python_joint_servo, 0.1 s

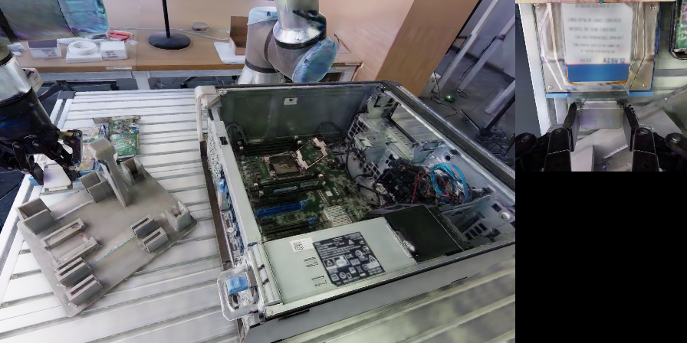R joints 18 -65 108 -133 -92 -71, 493 296 40, 0 -2 -100, -100 1 0, 44. Camera 269 689 418, -28 -64 -72, -95 29 12
arm.servo_j([0.316, -1.143, 1.888, -2.320, -1.598, -1.232])
arm.gripper.move(0.044)

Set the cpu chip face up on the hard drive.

arm.servo_j([0.314, -1.163, 1.883, -2.299, -1.600, -1.233])
arm.gripper.move(0.004)
